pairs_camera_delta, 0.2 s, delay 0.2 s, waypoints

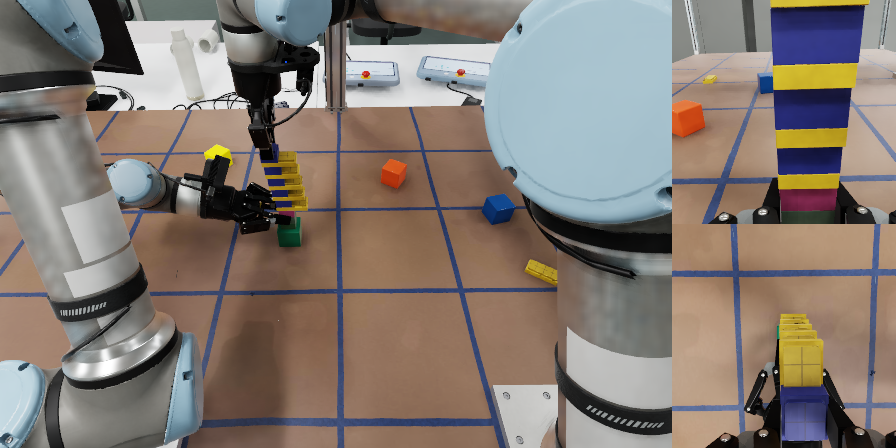R -124 -137 715, 0 69 72, 2 72 -69, 31. L -105 -21 838, 97 17 20, 1 72 -69, 32. Camera 668, -1 -69 -72

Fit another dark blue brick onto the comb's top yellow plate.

R: position x=+1 y=+0 z=+0 rotation rx=-0.2 ry=+0.0 rz=-0.5 grip=+18 | L: position x=+0 y=+0 z=+0 rotation rx=-0.2 ry=-0.4 rz=-0.2 grip=-32
